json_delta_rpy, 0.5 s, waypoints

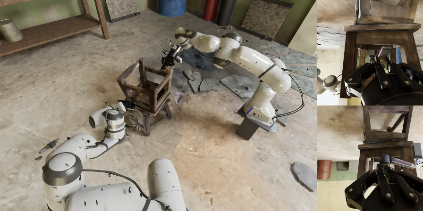R 718 -236 394, -8 88 -47, -100 -8 1, 16. L 581 178 393, 19 -91 -37, 98 22 -2, 19. Camera -89 596 1214, 48 -47 -74, -69 -72 0

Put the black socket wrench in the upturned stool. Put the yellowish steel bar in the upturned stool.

{"right": {"grip": 0.06}, "left": {"position": {"x": 38.4, "y": -112.4, "z": -3.2}, "rotation": {"roll": -10.0, "pitch": -3.0, "yaw": 1.9}, "grip": 0.08}}
